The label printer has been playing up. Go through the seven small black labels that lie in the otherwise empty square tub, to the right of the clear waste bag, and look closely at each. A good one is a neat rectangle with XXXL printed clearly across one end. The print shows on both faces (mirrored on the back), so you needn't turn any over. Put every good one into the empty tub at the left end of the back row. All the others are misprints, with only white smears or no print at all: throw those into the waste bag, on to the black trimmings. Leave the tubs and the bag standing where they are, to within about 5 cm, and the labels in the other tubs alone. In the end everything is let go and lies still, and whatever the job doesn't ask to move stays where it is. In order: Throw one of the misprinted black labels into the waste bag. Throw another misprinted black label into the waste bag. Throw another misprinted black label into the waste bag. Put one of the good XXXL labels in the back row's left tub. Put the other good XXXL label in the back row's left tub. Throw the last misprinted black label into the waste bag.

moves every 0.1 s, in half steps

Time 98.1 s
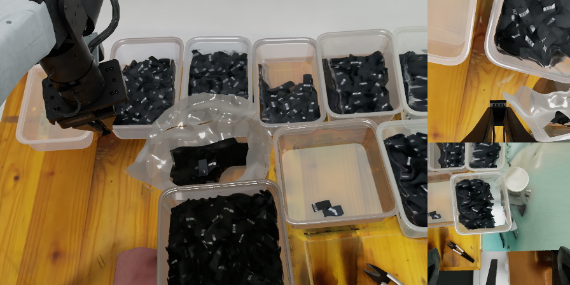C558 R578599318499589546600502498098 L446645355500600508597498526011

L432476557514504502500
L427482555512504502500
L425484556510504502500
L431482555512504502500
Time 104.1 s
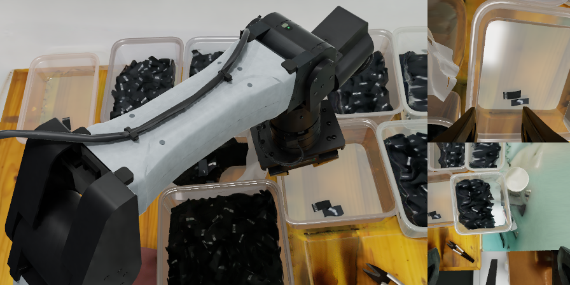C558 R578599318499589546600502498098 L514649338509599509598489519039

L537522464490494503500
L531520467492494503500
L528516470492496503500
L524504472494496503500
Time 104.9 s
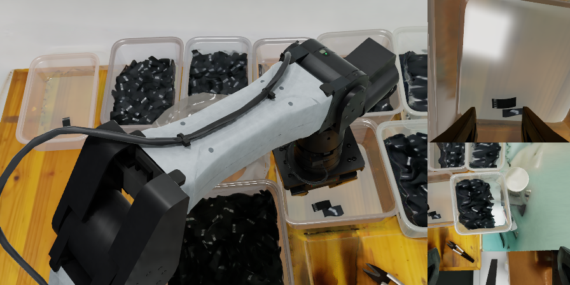C558 R578599318499589546600502498098 L520660335504600504598495521039

L517498475
L519498475496498501500
L517492475
L515486480
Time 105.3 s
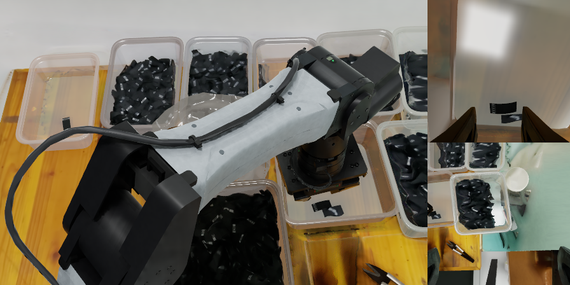C558 R578599318499589546600502498098 L521663334503600503598496521039

L513482480
L513480480
L511480480
L511480480
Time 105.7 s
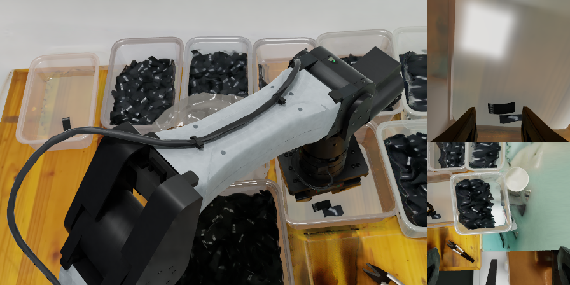C558 R578599318499589546600502498098 L522663334503600503598496522039

L509480480
L504482485
L499484490
L495486495
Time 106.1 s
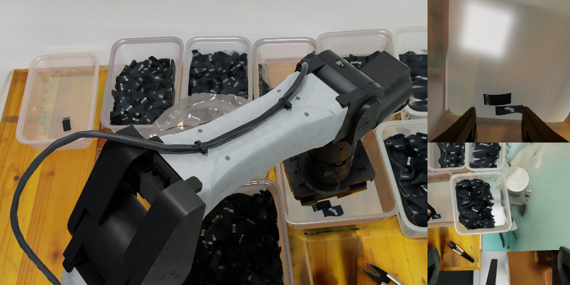C558 R578599318499589546600502498098 L523662332503600503597497522039

L496486499
L498486500
L500486500
L500488502
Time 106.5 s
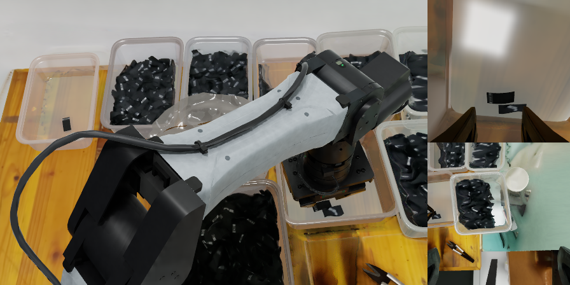C558 R578599318499589546600502498098 L523662332502600502597498522039

L502488502
L502488502
L500490502
L500496502
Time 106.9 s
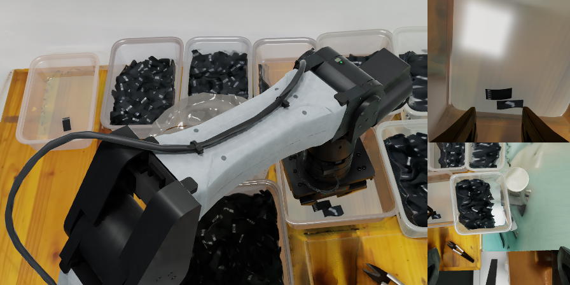C558 R578599318499589546600502498098 L523660332503600503597496522039

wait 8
L500510498498500502500
L500516498499502504500
L500526498497500507500
L498536498495500507500
L498536498495500507500
L498542498495500509500
L498548498493500509500
L498552498494500511500
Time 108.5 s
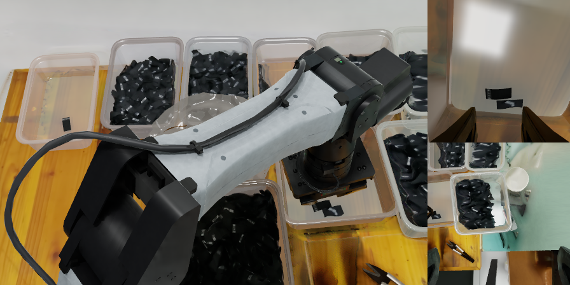C558 R578599318499589546600502498098 L523661332503600502597496522039

L500556498494502511500
L498554498494502511500
L498550498493502509500
L500548498493500509500
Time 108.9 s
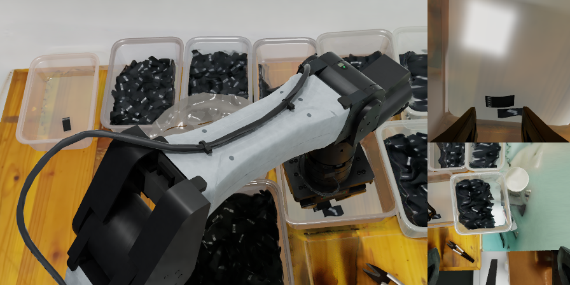C558 R578599318499589546600502498098 L523664332501600501597498522039

L500544498493500509500
L498540498495500509500
L495538497495500509500
L493538495495502509500
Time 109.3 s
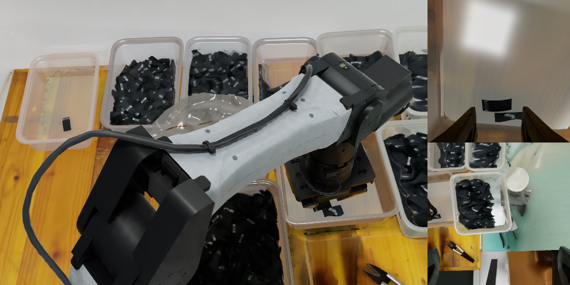C558 R578599318499589546600502498098 L523664332502600501597498522039

L495538495495502509500
L495538495493500509500
L495534495495500507500
L497520494497500505500
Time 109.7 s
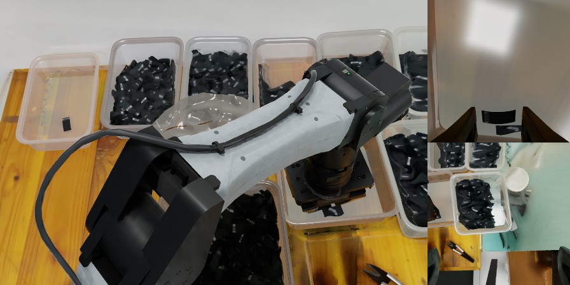C558 R578599318499589546600502498098 L523668332499600499597501522039

L497508496
L497508496498502502495
L497508496498502502495
L497508496498500502490
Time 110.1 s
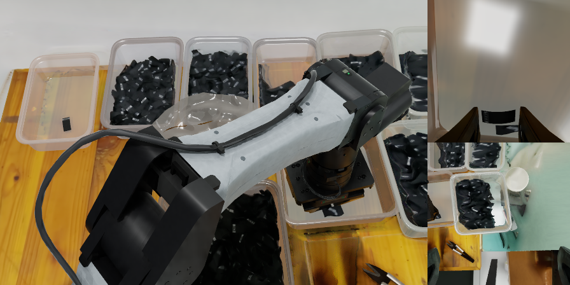C558 R578599318499589546600502498098 L523668332499600499597501522033

L497508496498500502490
L497508496498500502490
L495508497498500502490
L495508497498500502490
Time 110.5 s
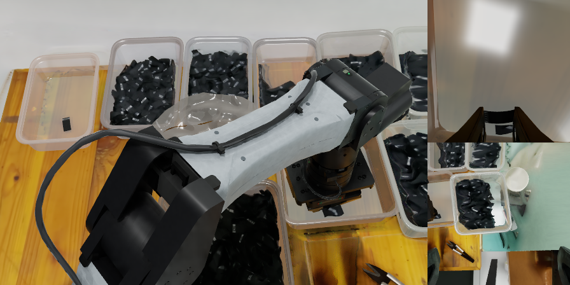C558 R578599318499589546600502498098 L523668332499600499597501522025

L495508497498500502495
L495506497498500502495
L495506497498500502495
L495506497498500502505
L495506497
L495506497
L497506496
L497506496
L495506497
L497506496
L500488500502500500500
L502472502503500495500
L507446505509500491500
L509422507512500486500
L503390506515500482500
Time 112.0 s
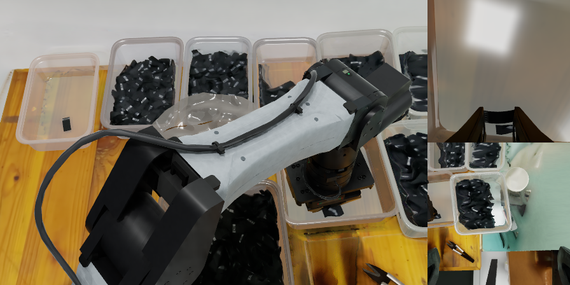C558 R578599318499589546600502498098 L523668332499600499597501522025

L499356506521502477500
L503360510520500475500
L496340515524500472500
L480340517524502472500
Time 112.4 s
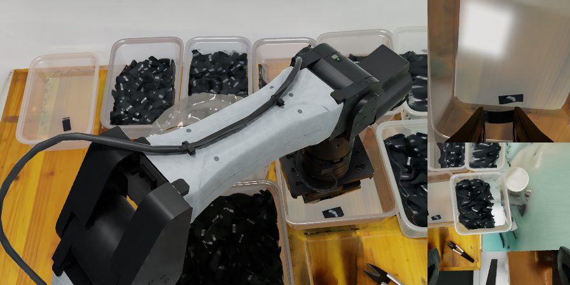C558 R578599318499589546600502498098 L522657331504600503597495522025

L455352521523502478500
L437362528521502481500
L438382531520500483500
L428406535517502489500
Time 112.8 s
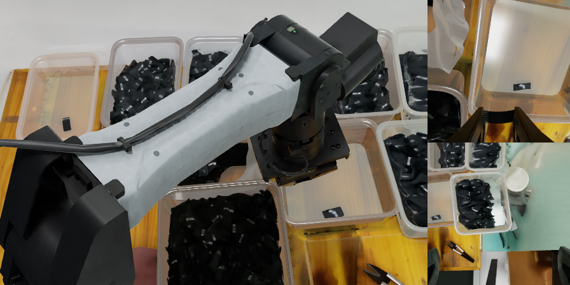C558 R578599318499589546600502498098 L514646332508599507597491522025

L424422534513504492500
L430430531513506494500
L424430534513504494500
L422428534515506494500
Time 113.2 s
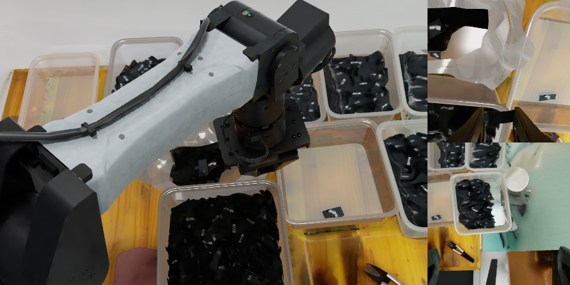C558 R578599318499589546600502498098 L501646336504600504597495523025

L430428531515506492500
L424430534515506494500
L420432534515506494500
L427434529515506494500
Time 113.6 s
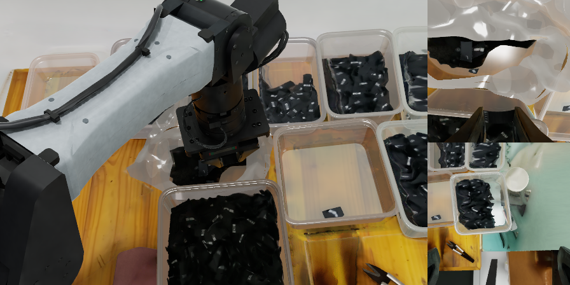C558 R578599318499589546600502498098 L489646340502600502597498523026

L422434530515506494500
L420434532515506494500
L427434529515506494500
L424436530516506496500
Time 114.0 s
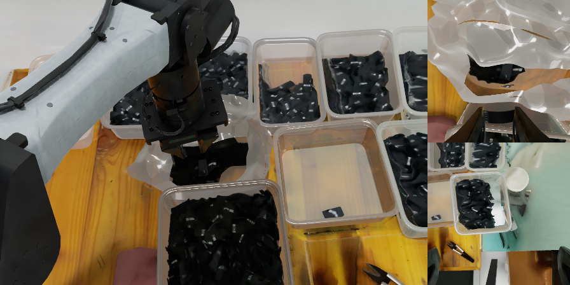C558 R578599318499589546600502498098 L478646343500600500597500524026

L421436528516508496500
L427436525516508496500
L422438530516508496500
L418440534516508496500
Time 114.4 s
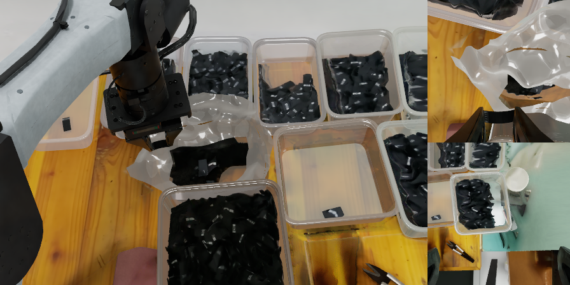C558 R578599318499589546600502498098 L465646347499600498597501523026

L428440535518508497500
L428444543518506497500
L429448553520508497500
L436450558520506497500
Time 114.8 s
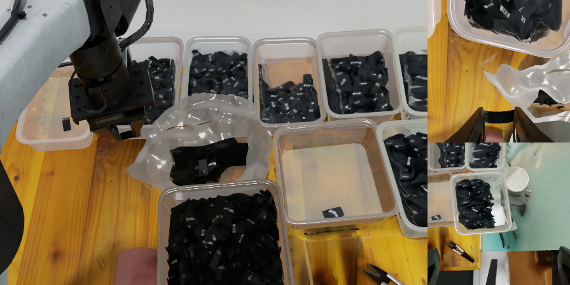C558 R578599318499589546600502498098 L454644351500600498597501522026

L433464565518506499500
L435472568516508500500
L441472565516508500500
L438470570518506499500
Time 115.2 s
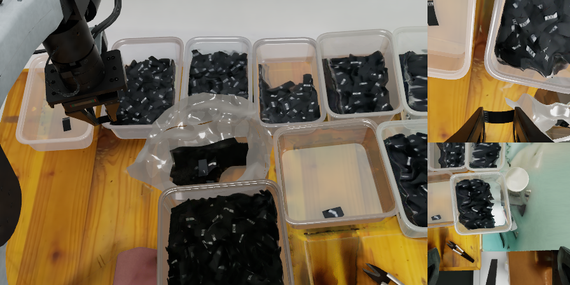C558 R578599318499589546600502498098 L446646358500600499598500522026

L436470572520506501500
L442468569520506501500
L440474570520506501500
L438478572521506503500
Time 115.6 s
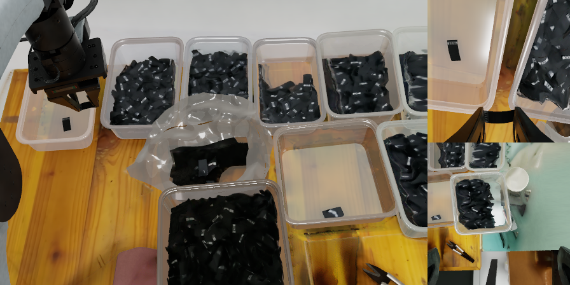C558 R578599318499589546600502498098 L437649368500600502598500521026

L441478567521504503500
L443492563517504504500
L445502563514504502500
L450502558514504502500
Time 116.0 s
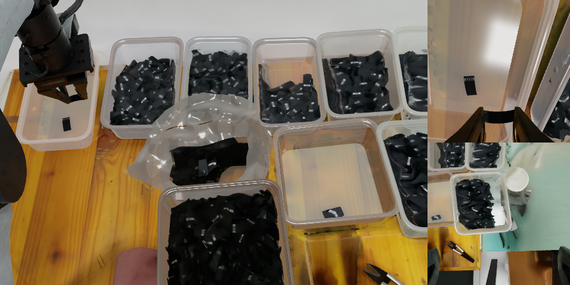C558 R578599318499589546600502498098 L430656376500600503598500521026

L455514549510504502500
L460520542509504503500
L466514542510504502500
L469512537510504502500
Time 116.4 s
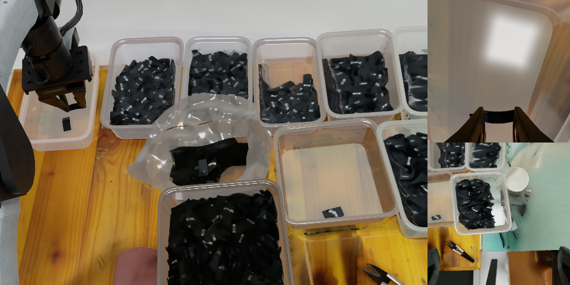C558 R578599318499589546600502498098 L426666379500600498598500520026

L471506537510502502500
L473490538514502502500
L475490534514502502500
L476490528514500502514
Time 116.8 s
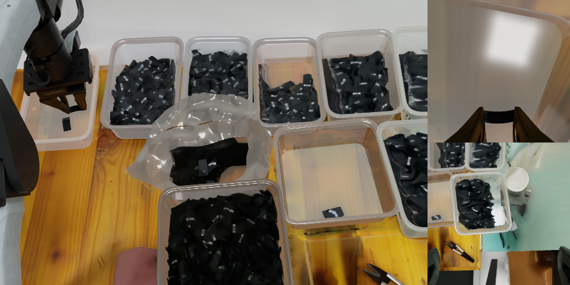C558 R578599318499589546600502498098 L425668380500600497598500519028

L476490528514500502512
L476490528515500504507
L474490526513500504500
L474490526513500504500
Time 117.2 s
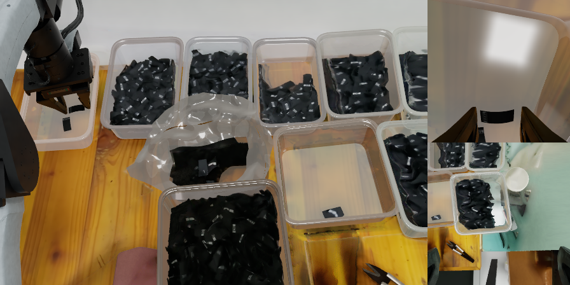C558 R578599318499589546600502498098 L426668380501600498598500518037

L475490524513500504500
L479462521517498504500
L485434520521498505500
L494396515527500504500
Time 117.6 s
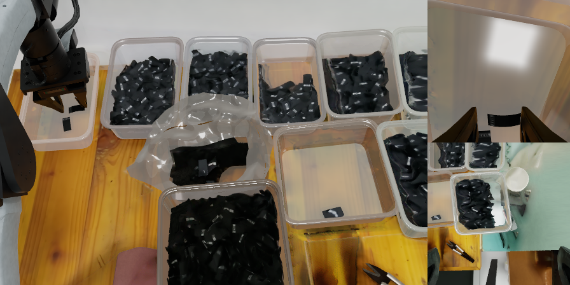C558 R578599318499589546600502498098 L424668381500600500598500518037

L498356512533500505500
L500358516533500503500
L516336514539502502500
L529332504538502500500
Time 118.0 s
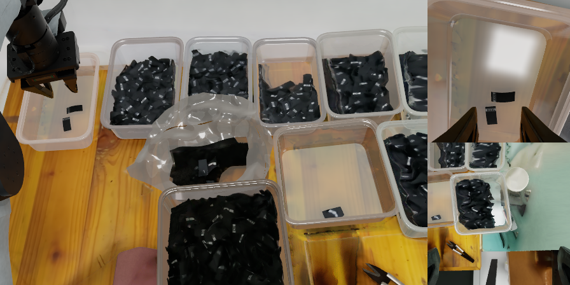C558 R578599318499589546600502498098 L423656381499600508598500519037

L528362500531502502500
L545374493528500500500
L568392484522500497500
L577402476519500495500
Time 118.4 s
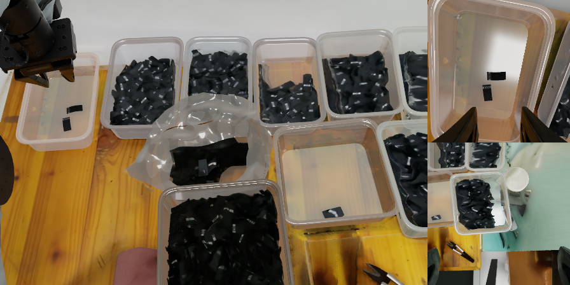C558 R578599318499589546600502498098 L425648378498599513598500518037

L589408475519500495500
L590416468517498493500
L585424473515496494500
L589430473515496492500
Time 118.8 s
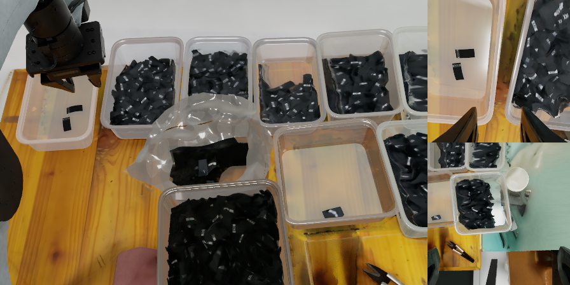C558 R578599318499589546600502498098 L439644372499599511599499516037

L590436468515494492500
L584436467513494492500
L588434469515494492500
L590434468517494491500
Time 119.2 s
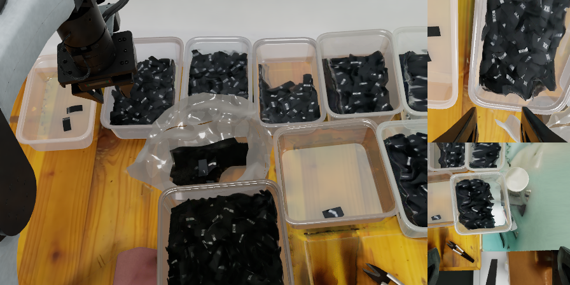C558 R578599318499589546600502498098 L450645367500600508599499515037

L586436465515494492500
L588436467515494490500
L590436468517494489500
L582440468515494490500
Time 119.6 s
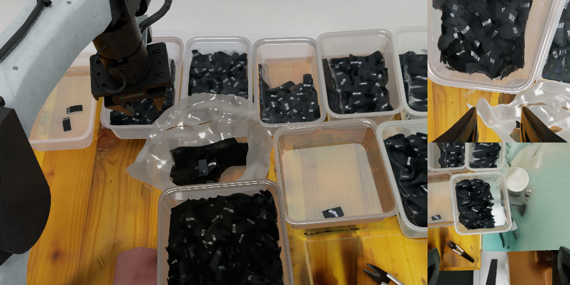C558 R578599318499589546600502498098 L462645361501600506599499515037

L587440463514494488500
L589440462516494487500
L585440463516494487500
L589440462516494487500
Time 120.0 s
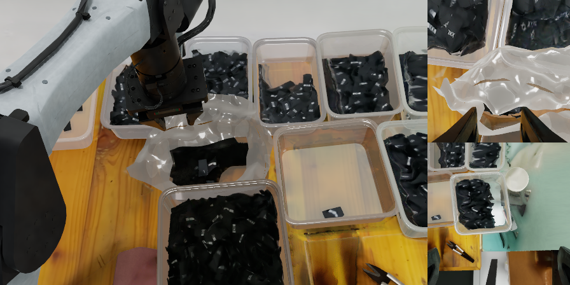C558 R578599318499589546600502498098 L474646355501600506599498514037

L590440464516492485500
L584440465514492486500
L585440461514492486500
L587442459514492484500
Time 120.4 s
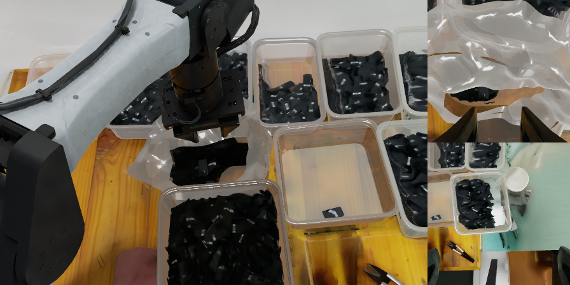C558 R578599318499589546600502498098 L484647350502600506599497514037

L583442461514494484500
L587444459512494484500
L589444458512494484500
L585444463512494484500
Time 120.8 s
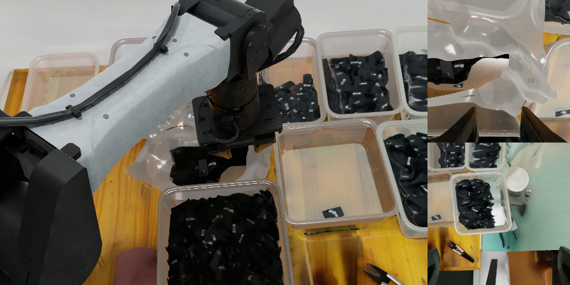C558 R578599318499589546600502498098 L497647342503600506599496514037

L592450464510494484500
L594454466510492482500
L588464469508492485500
L586490465502494490500
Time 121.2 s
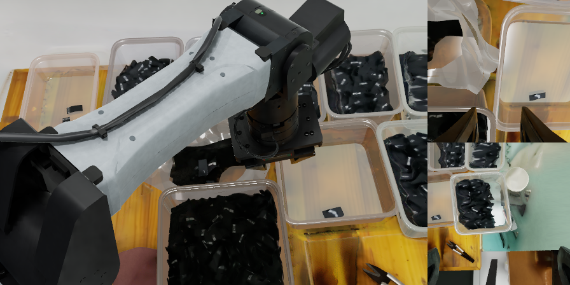C558 R578599318499589546600502498098 L508645337506599508599493514037

L586506465499494492500
L580506470499494492500
L571512473499494494500
L562510479499494494500
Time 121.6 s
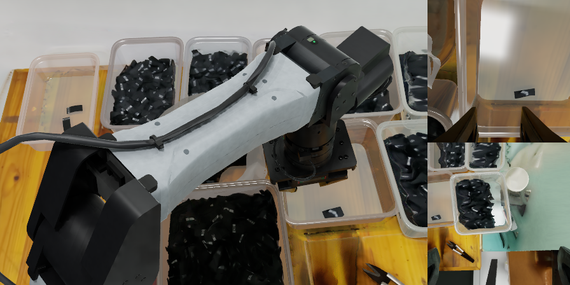C558 R578599318499589546600502498098 L517652332504600505599496514037

L554508482499494494500
L548504485499494494500
L543492488501496492500
L539486488503496491500
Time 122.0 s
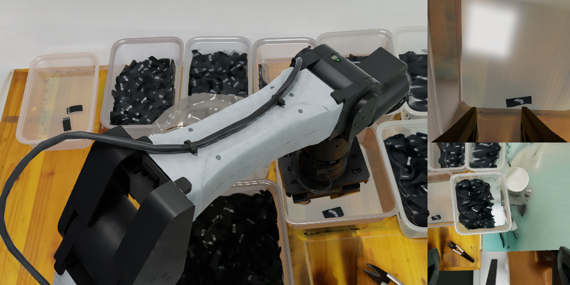C558 R578599318499589546600502498098 L521659331501600502599499515037

L537484488503496491500
L539484488503498491500
L537484490503498491500
L537484490503498491500
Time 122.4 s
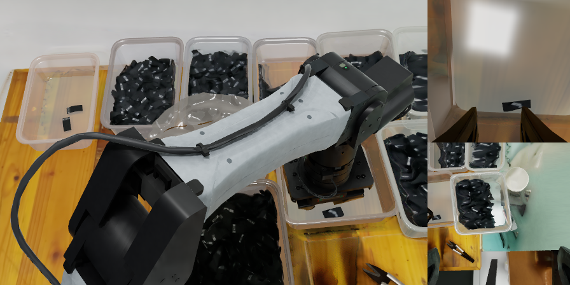C558 R578599318499589546600502498098 L522662330500600501599500515037

L535482491503498491500
L535482491503498491500
L533478491503498491500
L531472491503498491500
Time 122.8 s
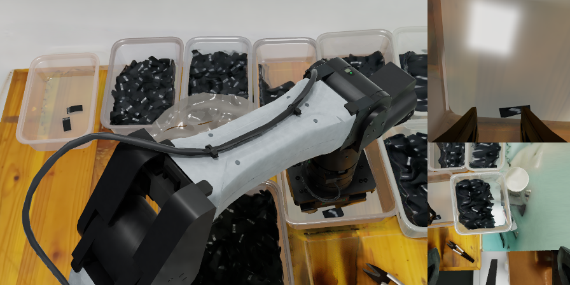C558 R578599318499589546600502498098 L523665330499600500599501515037

L529468492504498489500
L527466492505498491500
L527468490503498491500
L527468490503498491500
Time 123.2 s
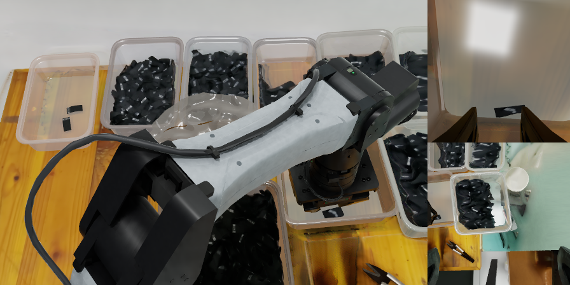C558 R578599318499589546600502498098 L524664330500600501599500516037

L521470491503498491500
L511478490
L503482495
L500482498
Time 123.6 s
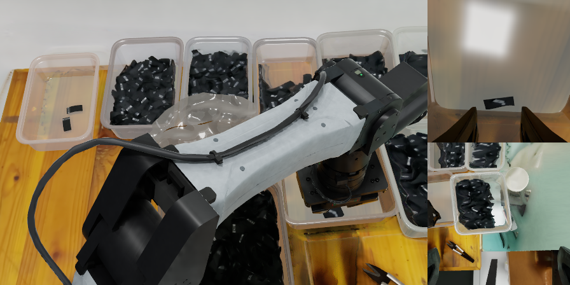C558 R578599318499589546600502498098 L527663329502600502599498517037

L500484498
L500484498
L500484500
L498486500
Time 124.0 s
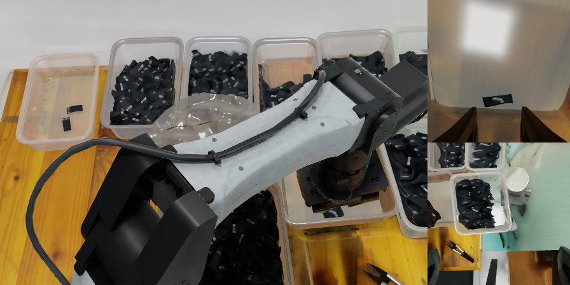C558 R578599318499589546600502498098 L527662329502600502599497517037

L498490500
L498496498
L496502499
L496504499
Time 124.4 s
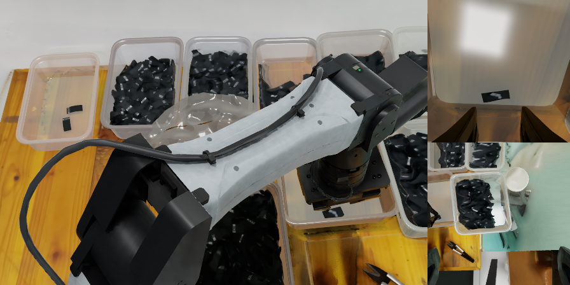C558 R578599318499589546600502498098 L527660329504600503599496517037

L496504499
L496504499
L496504499
L496504499
L496504499
L498504498
L498504498
L498504498
L495510495496498503506
L494516489497494505506
L496524488495494507500
L497530492495494507500
